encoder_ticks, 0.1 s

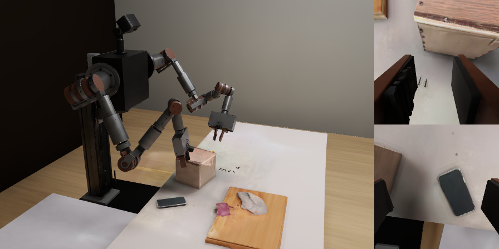R joints -64 78 84 -118 18 131 19, 422 -268 202, 18 2 -98, 15 -99 1, 72. L joints -125 -88 123 -89 -49 90 38, 486 77 194, -9 -57 -81, -99 9 5, 26. Camera 940 -1679 936, -32 88 -34, 94 34 0
1322,2939,2999,705,2252,3537,2263,72,625,1045,3442,1041,1486,3077,2480,26

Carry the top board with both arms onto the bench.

1346,2994,2933,734,2209,3520,2390,72,657,1014,3429,986,1550,3093,2256,26
